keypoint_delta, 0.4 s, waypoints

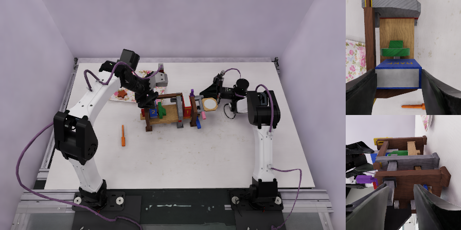R 140 873 648, -99 0 14, -1 100 -6, 34. L -75 760 545, 69 71 11, 13 2 -99, 62. Camera 952, 0 85 53, 100 0 0

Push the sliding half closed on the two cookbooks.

R491481490500502497500493503 L500526515496499534507503451
